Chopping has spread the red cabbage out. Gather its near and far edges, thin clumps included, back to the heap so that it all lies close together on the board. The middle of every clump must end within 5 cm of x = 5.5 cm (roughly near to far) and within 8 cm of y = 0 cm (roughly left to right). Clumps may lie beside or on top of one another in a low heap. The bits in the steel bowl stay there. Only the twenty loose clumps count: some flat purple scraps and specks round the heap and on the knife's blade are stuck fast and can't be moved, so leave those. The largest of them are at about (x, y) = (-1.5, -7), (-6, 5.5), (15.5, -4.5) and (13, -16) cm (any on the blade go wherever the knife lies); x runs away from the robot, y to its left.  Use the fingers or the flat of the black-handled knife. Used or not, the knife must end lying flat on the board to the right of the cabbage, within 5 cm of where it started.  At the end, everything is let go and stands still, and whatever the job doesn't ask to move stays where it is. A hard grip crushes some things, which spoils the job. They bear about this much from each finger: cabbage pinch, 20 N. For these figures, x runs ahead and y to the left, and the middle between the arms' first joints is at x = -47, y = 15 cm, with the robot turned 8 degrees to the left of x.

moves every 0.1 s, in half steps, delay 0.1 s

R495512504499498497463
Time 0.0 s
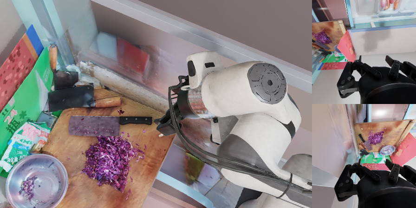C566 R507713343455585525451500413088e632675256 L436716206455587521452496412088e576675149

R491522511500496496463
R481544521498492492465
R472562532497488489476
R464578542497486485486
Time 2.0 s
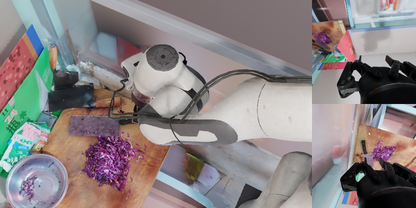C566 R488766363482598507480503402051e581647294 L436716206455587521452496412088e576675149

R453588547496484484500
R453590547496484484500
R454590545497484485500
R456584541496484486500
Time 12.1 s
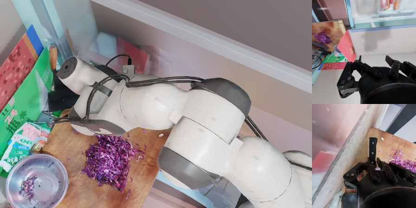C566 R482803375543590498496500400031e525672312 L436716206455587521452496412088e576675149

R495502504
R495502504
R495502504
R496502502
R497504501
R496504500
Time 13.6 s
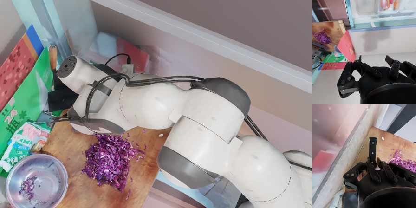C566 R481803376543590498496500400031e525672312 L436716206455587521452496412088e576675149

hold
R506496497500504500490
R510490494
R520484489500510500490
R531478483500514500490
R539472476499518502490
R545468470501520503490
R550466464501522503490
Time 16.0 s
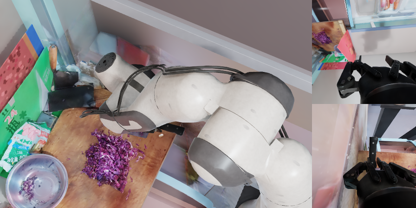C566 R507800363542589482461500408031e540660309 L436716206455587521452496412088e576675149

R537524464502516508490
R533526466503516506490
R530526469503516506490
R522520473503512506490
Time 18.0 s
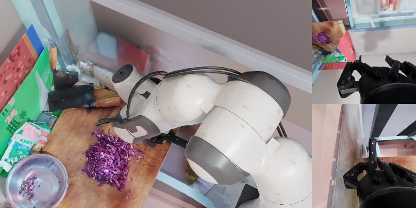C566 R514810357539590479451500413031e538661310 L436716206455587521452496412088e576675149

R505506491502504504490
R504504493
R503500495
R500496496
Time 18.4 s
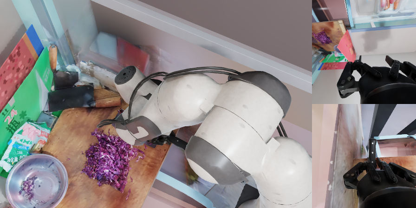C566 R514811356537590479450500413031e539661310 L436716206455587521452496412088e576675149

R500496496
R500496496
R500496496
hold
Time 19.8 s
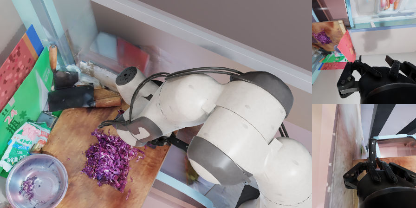C566 R515811355537591479449500414031e539660310 L436716206455587521452496412088e576675149

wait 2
R501500503500500500514
R501500503500500500510
R501500503500500500510
hold
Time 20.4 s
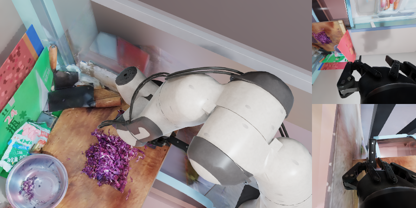C566 R514811355536591479449500414039e539660310 L436716206455587521452496412088e576675149

hold
R503502502
R503502502
R502502501
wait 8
R500490500
R499476502
R494452503502502501500
R487430506502502504500
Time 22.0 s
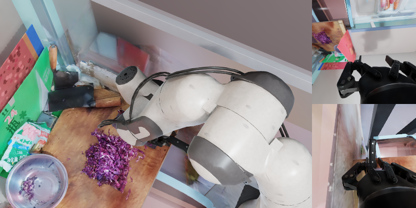C566 R515810356537591479449500414041e540660310 L436716206455587521452496412088e576675149

R464424507507506508500
R445426503511510513500
R425444503514514515500
R412462500514516515500
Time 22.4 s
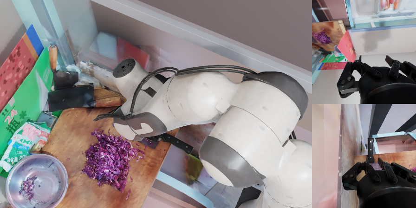C566 R509802357532593480447500415041e544657308 L436716206455587521452496412088e576675149

R418476499513514514500
R409488501513514517500
R401492503514516520500
R400494505514516520500
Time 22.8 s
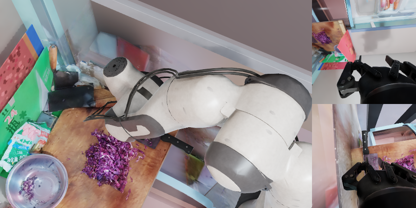C566 R498798358525595484442502419041e546656306 L436716206455587521452496412088e576675149

R395496507514518520500
R391498509514518520500
R396500509514516520500
R393500510515516518500
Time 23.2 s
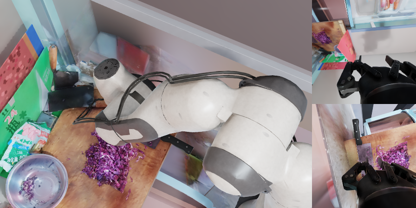C566 R485797358516598489436502423041e544656305 L436716206455587521452496412088e576675149

R396502509515516518500
R402502511513516517500
R426502508511512513500
R435504509509512512500
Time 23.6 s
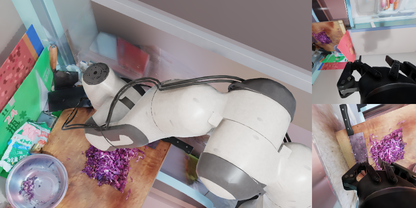C566 R472796359508600495431502427041e541658304 L436716206455587521452496412088e576675149

R442502508507510511500
R445502508507510511500
R448500507506508510500
R451502504506508510500
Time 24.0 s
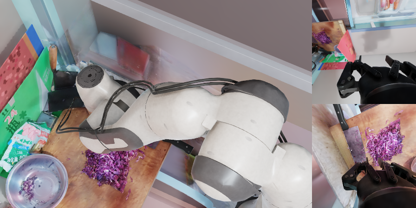C566 R466796360504600498429502430041e539659304 L436716206455587521452496412088e576675149

R461502503504506509500
R466502503503506506500
R466502503501504505500
R463502504501504505500
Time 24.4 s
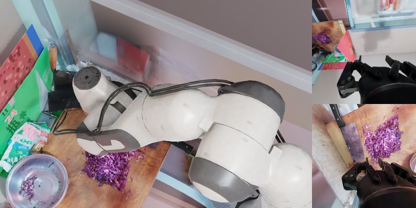C566 R463796360502600500428501431041e537660304 L436716206455587521452496412088e576675149

R461502503
R467502502
R474502501
R479502500
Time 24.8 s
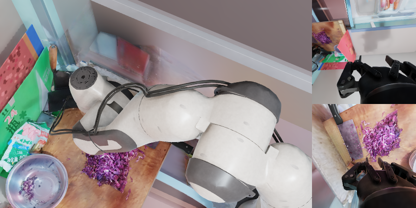C566 R460796360501600500427501431041e536660304 L436716206455587521452496412088e576675149

R484502500
R485502498
R487502499
R490502501
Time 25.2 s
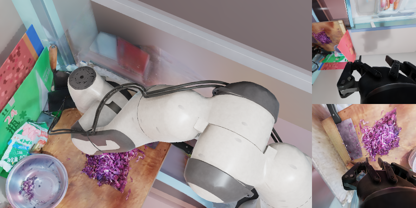C566 R458796360501600500427501432041e535661304 L436716206455587521452496412088e576675149

R495502501
hold
hold
hold
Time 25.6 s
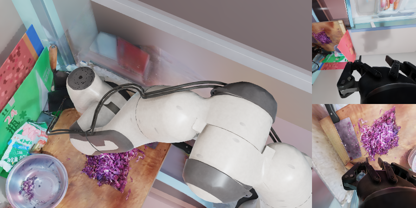C566 R457796360500600500426500432041e535661304 L436716206455587521452496412088e576675149

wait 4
R499510502
R495520504
R487542506
R482558511500502500500
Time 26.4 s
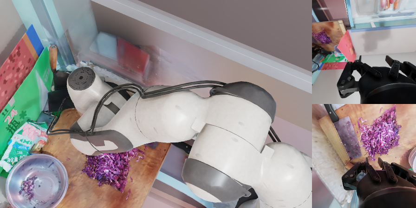C566 R457797360500600500426500433041e534662304 L436716206455587521452496412088e576675149

R482550511
R484550512
R484544512
R485540510
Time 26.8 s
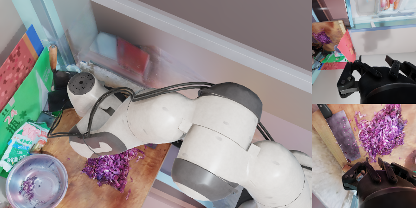C566 R456805361500600500425500434041e529666306 L436716206455587521452496412088e576675149

R489536507
R492530507
R494522506
R494512506
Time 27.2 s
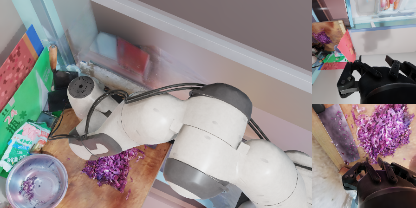C566 R455810362500600500424500435041e526669307 L436716206455587521452496412088e576675149

R494506506
R495502504
R495502504
R496502502
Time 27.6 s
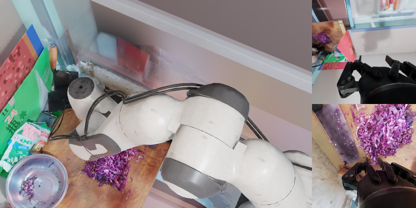C566 R454812362500600500424500435041e525670308 L436716206455587521452496412088e576675149

R496504502
R496504502
R496504502
R495504504
R495504504
R497504505
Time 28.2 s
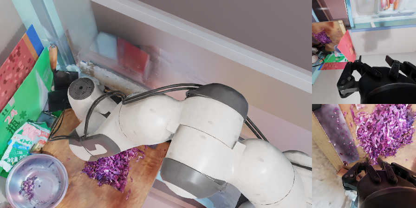C566 R454812362500600500424500435041e525670308 L436716206455587521452496412088e576675149

R498504503
R499504502
R499504502
R499504502
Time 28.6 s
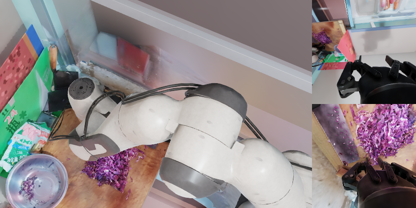C566 R454813362500600500425500434041e524671308 L436716206455587521452496412088e576675149

R499506502
R499508502
R499508502
R499510502
R499512502
R499512502
R499512502
R499512502
R499512502
R500512500
R500512500
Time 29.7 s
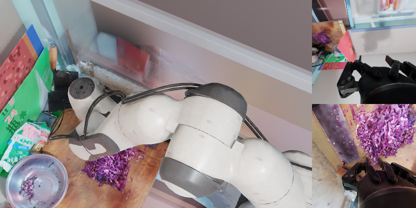C566 R454813362499600500425500434041e524671308 L436716206455587521452496412088e576675149

R502512501
R502512501
R502504501
R500496500
R500496500
R502496501
R502498501499500497488
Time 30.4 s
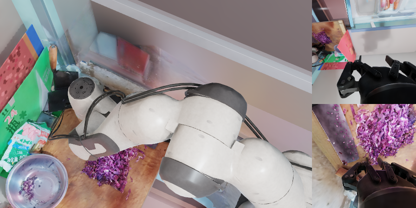C566 R454813362499600500425500433041e524671308 L436716206455587521452496412088e576675149

R502498501499500497488
R503498499499500497491
R506494497
R506494497
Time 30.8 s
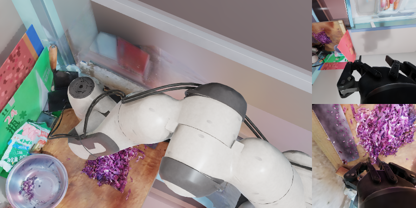C566 R453813363499600500425500433029e524671308 L436716206455587521452496412088e576675149

R506494497
R506494497
R506494497
R506494497
R506494497
R506494497
R506494497499500497505
R505494499501500498505
R503494499501500498496
R502494501501500498494
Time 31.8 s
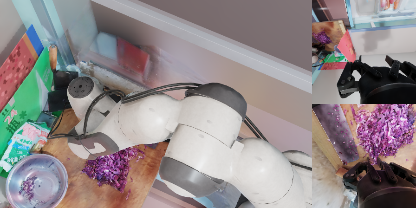C566 R454813362500600499425500433033e524671308 L436716206455587521452496412088e576675149

R503494499
R502494501
R502494501
R500494500
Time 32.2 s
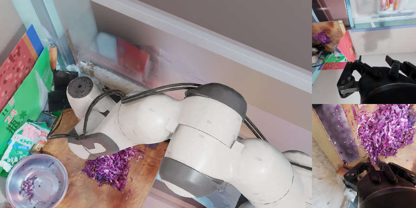C566 R454813362501600500426500433028e524671308 L436716206455587521452496412088e576675149

R499494497
R499496497
R499496497
hold
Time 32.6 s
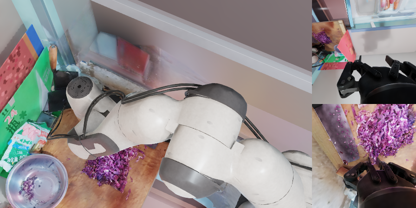C566 R454812362501600500425501433028e524671308 L436716206455587521452496412088e576675149

hold
R503500499499500502506
R503502499500500500506
R503504499
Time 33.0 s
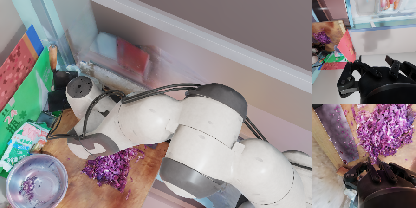C566 R454812362501600500425501433032e524671308 L436716206455587521452496412088e576675149

R503504499
R503504499
R503504499
R502504501
hold
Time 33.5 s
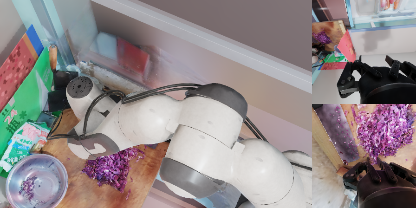C566 R454812362501600500425501434034e524671308 L436716206455587521452496412088e576675149

hold
R499502502501500503494
R499502502501500503494
R499502502501500503495
hold
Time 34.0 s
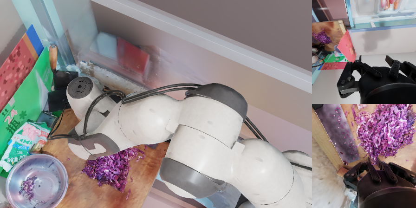C566 R454812362501600500425501434029e525671308 L436716206455587521452496412088e576675149

hold
hold
hold
R497490501
R496478502
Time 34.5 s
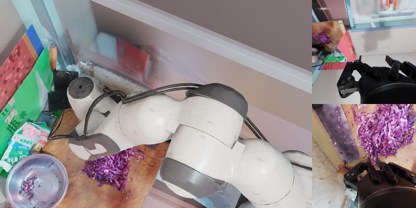C566 R454812362500600500425501434028e525670308 L436716206455587521452496412088e576675149

R497462501500508500500
R498446496498516499500
R514448483498524499500
R531454470498530496500
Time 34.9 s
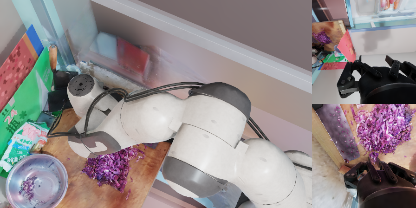C566 R453809364498600501422499437028e526669307 L436716206455587521452496412088e576675149

R549468454499534495500
R554480446497534494500
R553486447499530495500
R538488462499522497500
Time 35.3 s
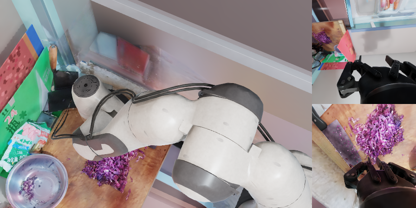C566 R458806359499600500413499450028e530665305 L436716206455587521452496412088e576675149

R530488471501518498500
R526490475501518498500
R524490479501516498500
R521490480501514498500
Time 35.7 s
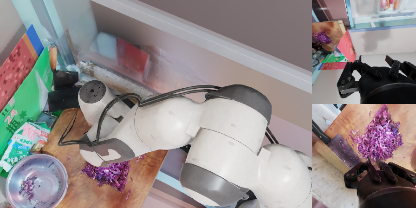C566 R463805355500600500409500459028e533662303 L436716206455587521452496412088e576675149

R516490484501512498500
R512496486501510498500
R509502489501508498500
R505506491503508499500
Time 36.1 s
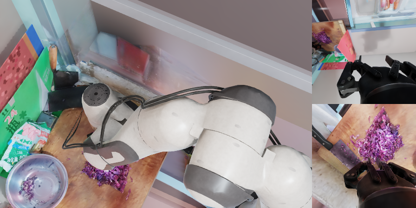C566 R466806353500600499407500464028e534661302 L436716206455587521452496412088e576675149

R502504492
R499500495
R496498495
R495496497
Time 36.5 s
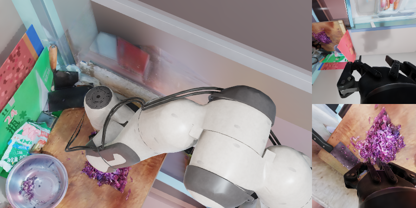C566 R467807352500600500406500466028e534661302 L436716206455587521452496412088e576675149

R495496497
R497496498
R497496498
R497496498
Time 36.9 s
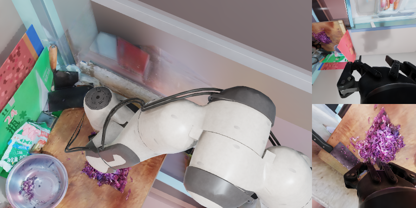C566 R466807352500600500406500466028e534661301 L436716206455587521452496412088e576675149

hold
hold
hold
hold
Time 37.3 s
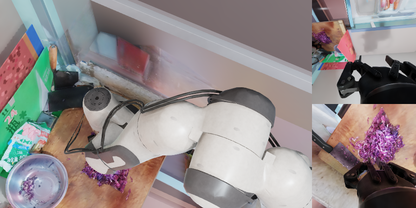C566 R466806352500600501406500467028e534661301 L436716206455587521452496412088e576675149

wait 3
R500498500498500499513
R500498500498498499513
R501486498498500499510
R502474497
